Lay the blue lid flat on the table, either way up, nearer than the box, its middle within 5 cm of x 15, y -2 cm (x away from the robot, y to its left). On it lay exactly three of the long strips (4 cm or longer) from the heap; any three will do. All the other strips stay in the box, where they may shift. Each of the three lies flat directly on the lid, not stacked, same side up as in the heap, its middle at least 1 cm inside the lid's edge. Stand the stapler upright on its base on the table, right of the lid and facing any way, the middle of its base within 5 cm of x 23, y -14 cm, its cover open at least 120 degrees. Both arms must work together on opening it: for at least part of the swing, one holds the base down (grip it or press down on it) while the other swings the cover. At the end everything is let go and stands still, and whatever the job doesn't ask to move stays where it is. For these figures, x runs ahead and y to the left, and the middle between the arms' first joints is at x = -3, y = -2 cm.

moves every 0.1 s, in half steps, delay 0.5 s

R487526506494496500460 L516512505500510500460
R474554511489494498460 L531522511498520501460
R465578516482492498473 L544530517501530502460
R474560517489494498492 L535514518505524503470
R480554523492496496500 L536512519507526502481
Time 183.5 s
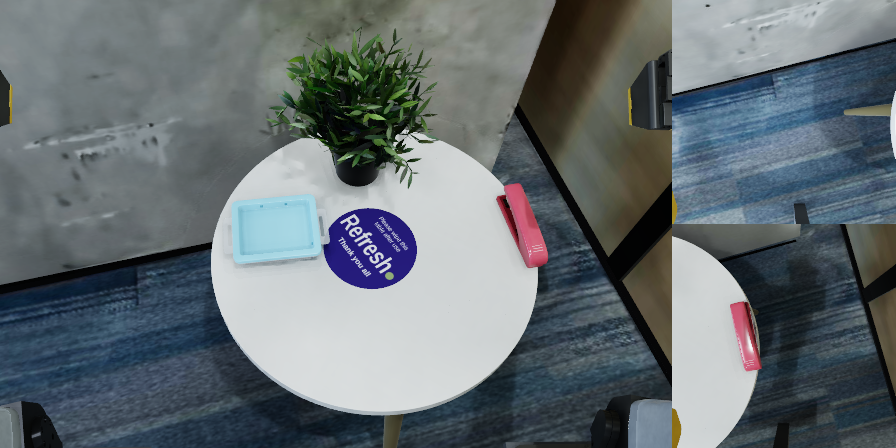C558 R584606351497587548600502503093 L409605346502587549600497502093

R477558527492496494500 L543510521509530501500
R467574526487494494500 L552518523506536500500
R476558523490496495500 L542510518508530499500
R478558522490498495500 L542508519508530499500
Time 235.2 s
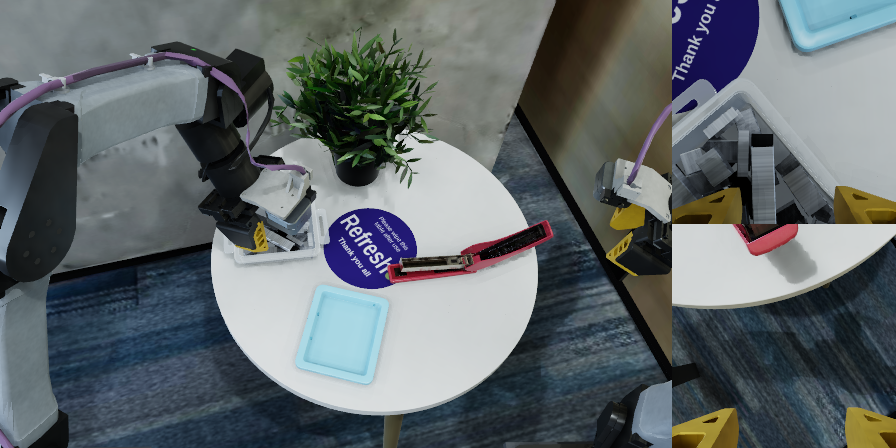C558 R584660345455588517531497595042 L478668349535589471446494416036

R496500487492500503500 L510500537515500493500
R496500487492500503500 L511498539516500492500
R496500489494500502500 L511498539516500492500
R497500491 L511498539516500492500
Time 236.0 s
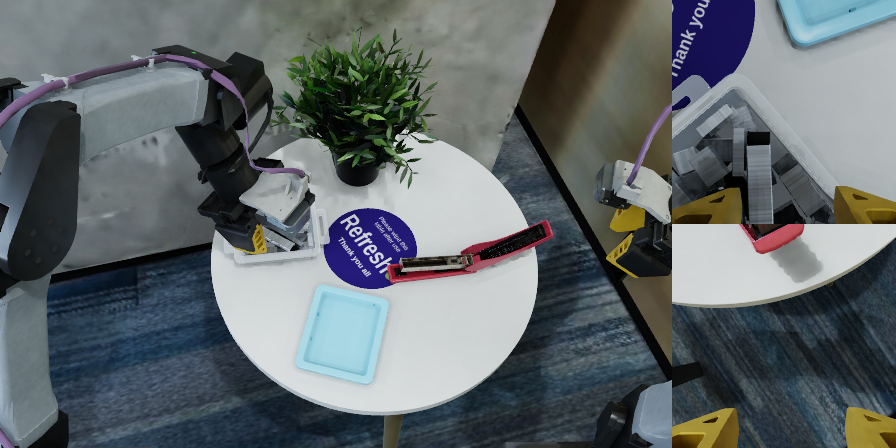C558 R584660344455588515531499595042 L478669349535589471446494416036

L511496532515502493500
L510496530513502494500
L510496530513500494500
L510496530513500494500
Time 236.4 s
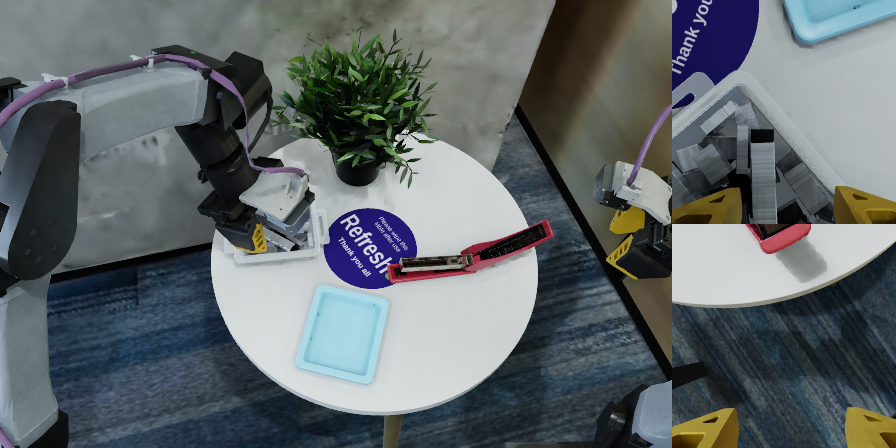C558 R584660344455588514531500595042 L478670350535589472446495416036

L510496530513500494500
L510496530513500494500
L510496530513500494500
L510496530513500494500
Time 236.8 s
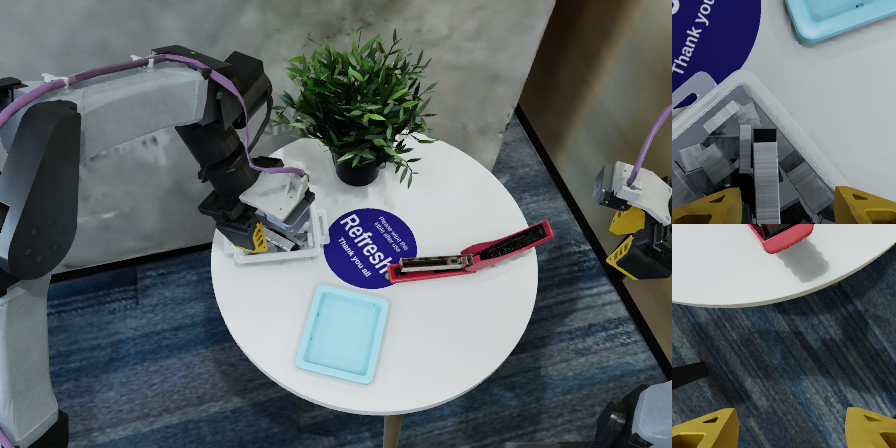C558 R584660344455588514531501595042 L478670350535589472446495416036

L509496527511500494500
L506496519508500497500
L506496513
L505494509
L505494509
L504494507
L504494507
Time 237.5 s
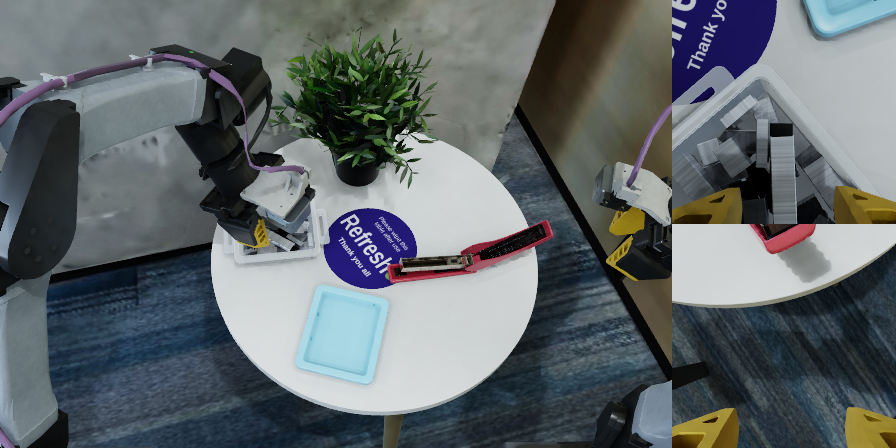C558 R584660344455588514531501595042 L479670353537590476446500416036

L504494505
L504494505
L504494505
L504494505
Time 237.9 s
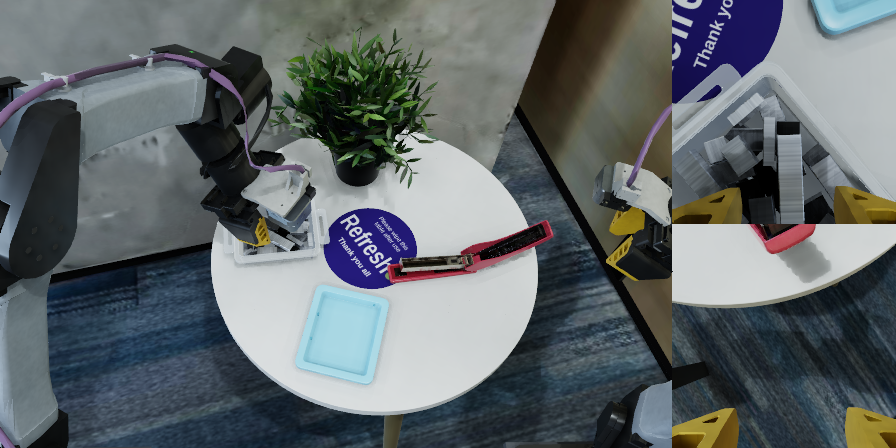C558 R584660344455588514531501595042 L479670353537590476446500416036

L504494505
L503496503
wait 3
L499506498498500501495
L499512496496500501495
L501518496494500502490
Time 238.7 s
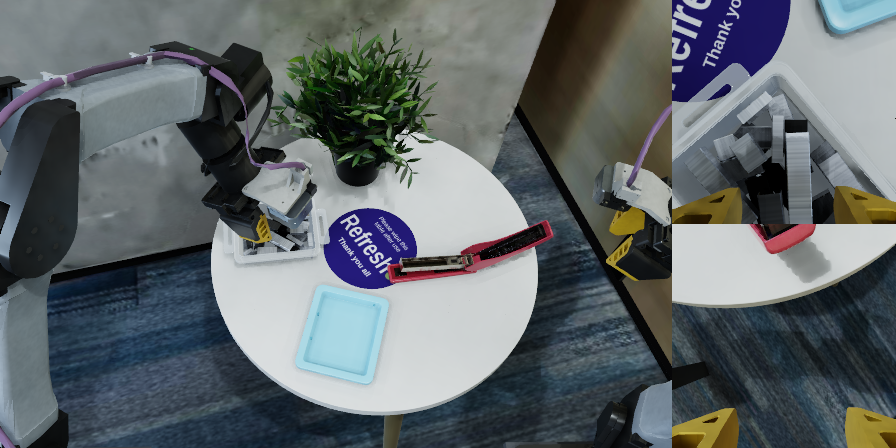C558 R584660344455588514531501595042 L479669354537590477446501416036

L499520496494500502490
L501518496494502502490
L501514497496500501494
L501508497
hold
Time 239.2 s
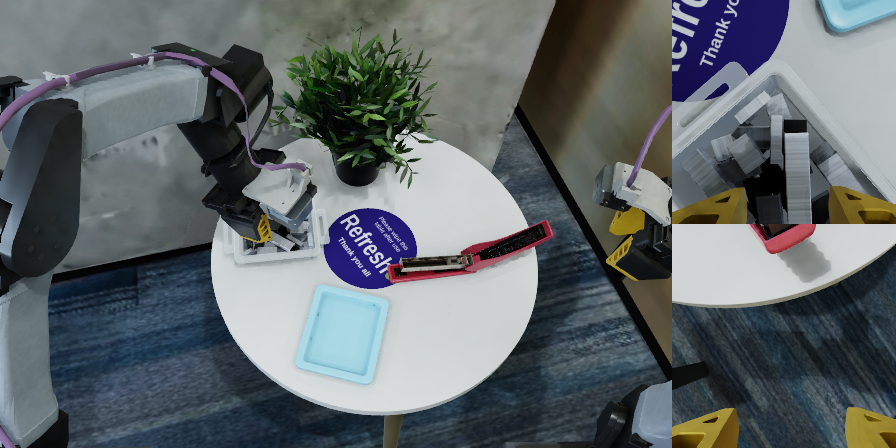C558 R584660344455588514531501595042 L479670354537590476446500416029

hold
hold
hold
hold
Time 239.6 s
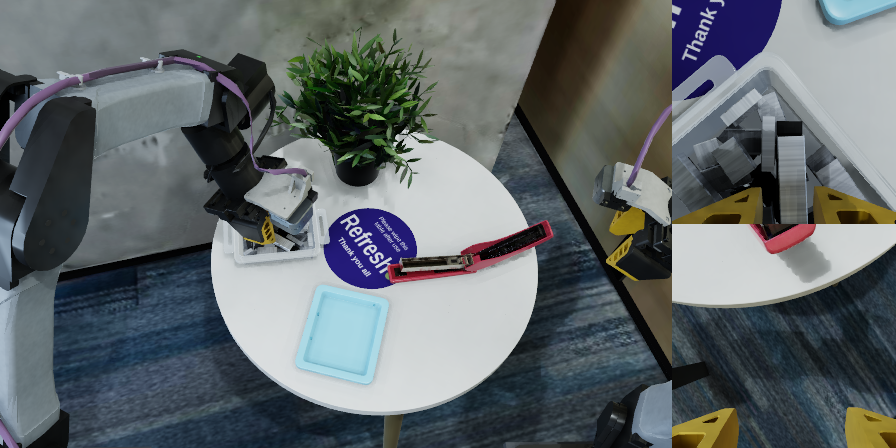C558 R584660344455588514531501595042 L479673354536590474446497416018

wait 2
L499504496496500501500
L498510494
L497514492494500502500
L497520492492500503500
L497518492492500503500
L497512492
L498506494
L499502496
L499502496
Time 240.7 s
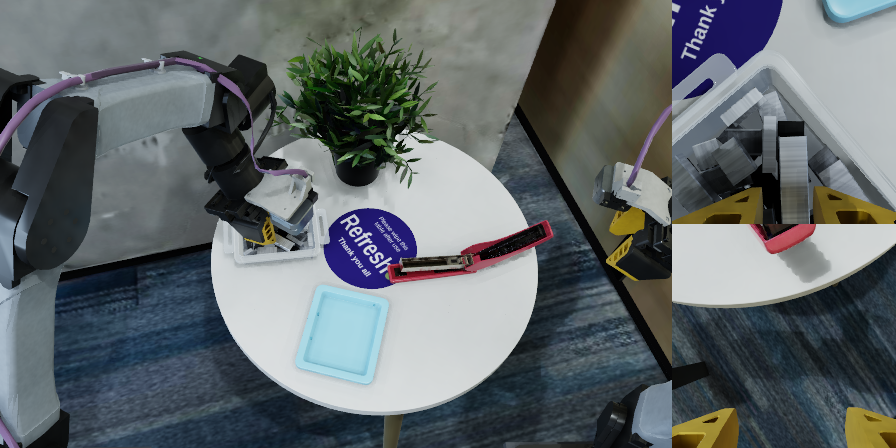C558 R584660344455588514531501595042 L479674354535590473446496416017

L499502496
L499502496
L499502496
L499502496
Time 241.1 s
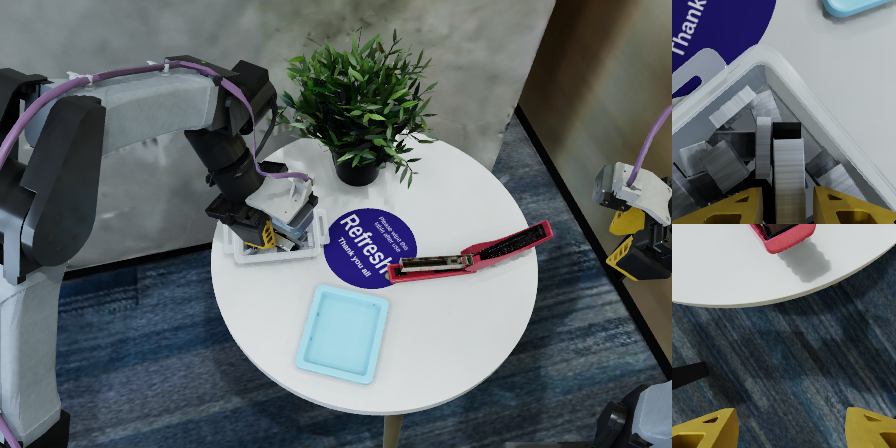C558 R584660344455588514531501595042 L479676353535589472446495416017

L499502496
L499502496
hold
L499500496
L499500496
hold
L499500496
L499500496498500501491
L499500496498500501491
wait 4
L503464503509500495500
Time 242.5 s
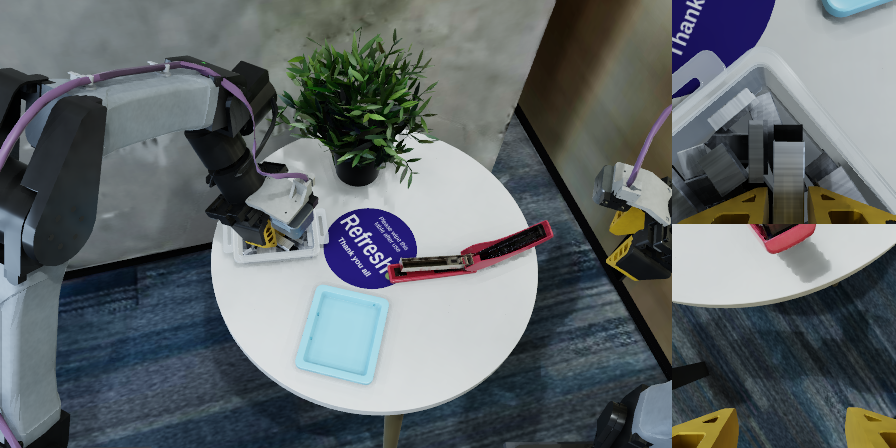C558 R584660344455588514531501595042 L479676353535589472446494416012

L505430509518500492500
L506402513525500487500
L507378515533500485500
L506400511527500487500
L504440505516500492500
L500476500506500498500
L499484498
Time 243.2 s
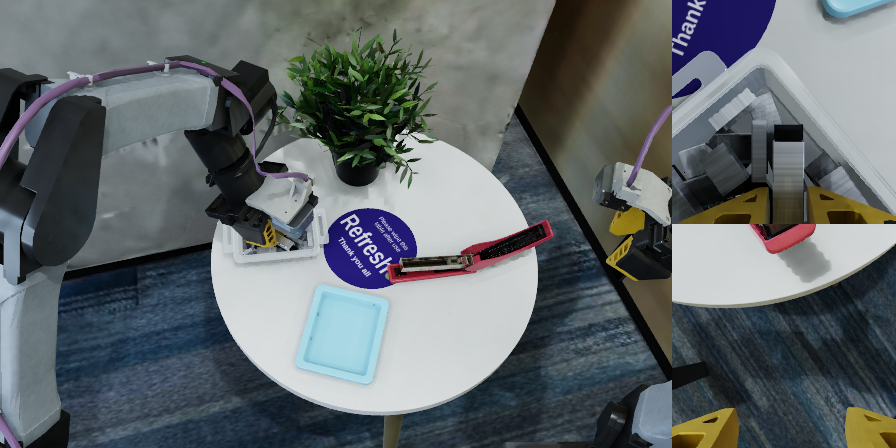C558 R584660344455588514531501595042 L479675354535590473446496416012

L500484500
L503484501
L503484501
L503484501
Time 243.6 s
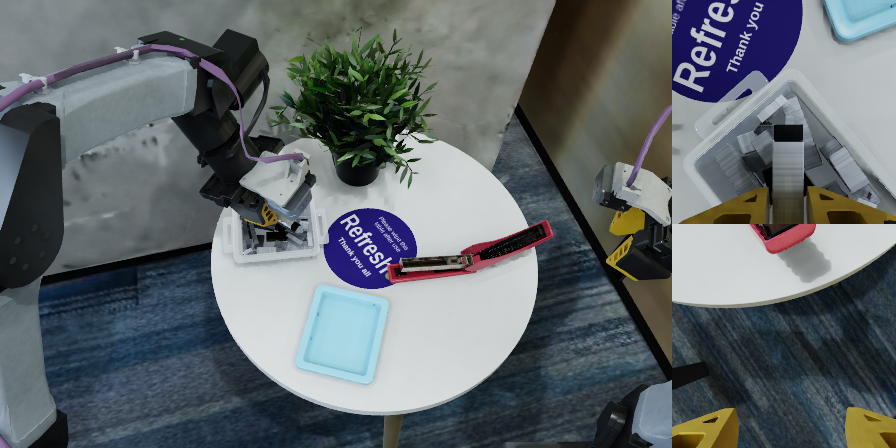C558 R584660344455588514531501595042 L480664355540590482446507416012

L501484502
L501484502
L503484501
L503484501
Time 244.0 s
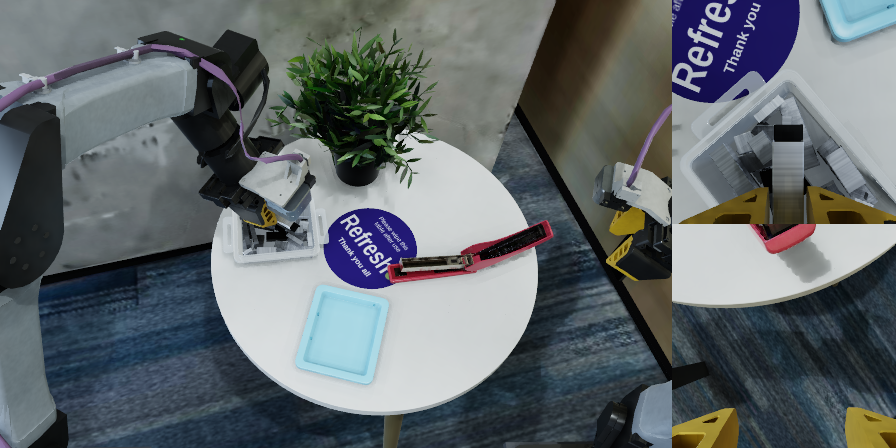C558 R584660344455588514531501595042 L480664355540590481446506416012

L503484501
L501484502
L501484502
L501484502
L518486477503494497500
L535488452499488498500
L543488441499482498500
L555480439503478495500
L559476449506472494500
L554480459508470493500
L556484460508468493500
L558488459506468494500
L557488462506468492500
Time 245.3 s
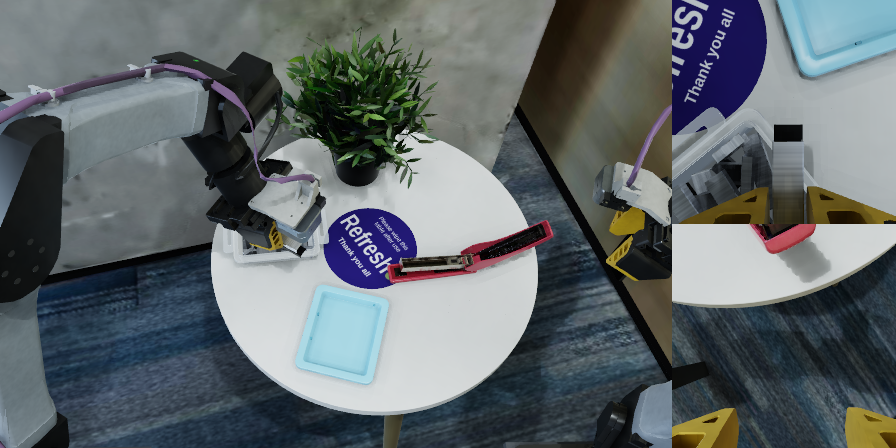C558 R584660344455588514531501595042 L483666346537590477448500415012

L554490467508468491500
L551490475509470489500
L545488483509472489500
L544484492511476488500
